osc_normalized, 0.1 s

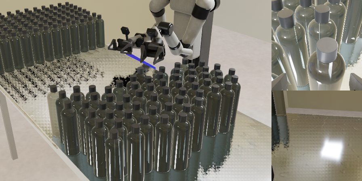R 471 -141 122, 98 20 1, 20 -98 -1, 89. L 621 281 228, 84 41 -35, 43 -90 -2, 58. Base. Camera 1571 1274 810, -59 -66 -47, -75 66 0

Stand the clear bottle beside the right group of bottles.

[0.000, 0.000, 0.000, 0.000, 0.000, 0.000, -0.99, 0.000, 0.000, 0.000, 0.000, 0.000, 0.000, -0.30, 0.000, 0.000, 0.000]
